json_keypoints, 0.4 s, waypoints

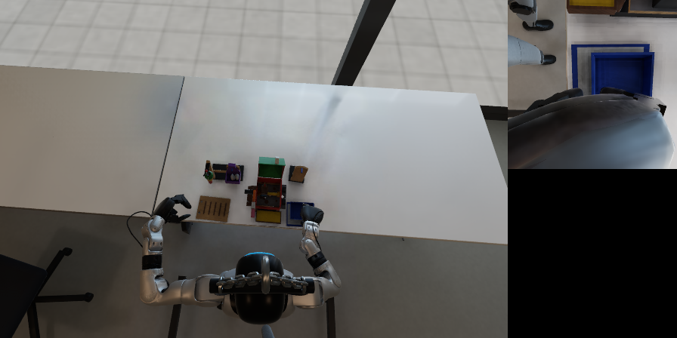R 278 -194 38, 3 26 -97, 100 -3 2, 19, tips -29 68 133, -27 92 125, -56 38 53. L 259 265 184, 3 -87 -49, 100 5 -1, 21, tips 29 68 127, 29 96 124, 58 42 50. Camera 26 15 1137, 40 1 -92, 3 -100 0
{"right": {"points": [274.3, -224.4, 154.3, 257.8, -193.1, 37.9, 297.2, -194.3, 38.7], "thumb": [-29.2, 68.3, 133.2], "index": [-27.3, 91.5, 124.7], "middle": [-56.1, 38.5, 53.1]}, "left": {"points": [254.9, 369.1, 243.4, 279.1, 265.7, 183.9, 238.6, 263.9, 184.5], "thumb": [28.6, 68.2, 127.3], "index": [29.1, 95.7, 123.7], "middle": [58.3, 42.5, 50.4]}}

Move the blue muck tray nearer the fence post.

{"right": {"points": [276.1, -223.2, 136.2, 260.7, -192.1, 19.7, 298.4, -193.2, 20.6], "thumb": [-29.2, 68.7, 133.1], "index": [-27.1, 90.8, 124.5], "middle": [-56.1, 38.5, 53.0]}, "left": {"points": [255.0, 369.0, 243.7, 282.2, 265.7, 184.2, 235.4, 263.6, 184.8], "thumb": [28.5, 68.8, 127.1], "index": [29.0, 95.1, 123.5]}}
